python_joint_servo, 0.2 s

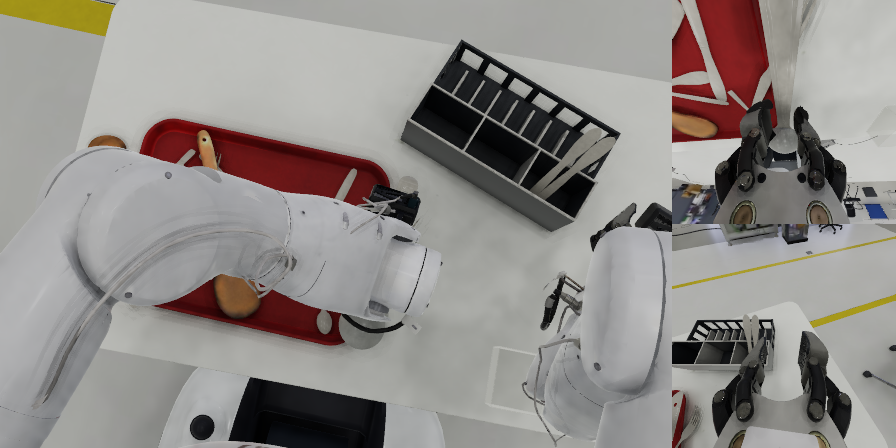R joints 24 -97 -102 -119 111 -18 -78, 443 -359 229, 89 -32 -33, -35 -94 -1, 44. L joints -5 -106 49 -74 -89 40 -7, 311 -55 64, 4 -1 -100, -10 -99 0, 27. Camera 227 -11 998, 16 4 -99, 22 -98 0
right.servo_j([0.415, -1.688, -1.780, -2.081, 1.932, -0.305, -1.360])
right.gripper.move(0.044)
left.servo_j([-0.091, -1.851, 0.858, -1.296, -1.552, 0.695, -0.130])
left.gripper.move(0.027)

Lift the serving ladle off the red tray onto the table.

right.gripper.move(0.045)
left.servo_j([-0.054, -1.959, 0.886, -1.173, -1.484, 0.680, -0.219])
left.gripper.move(0.000)
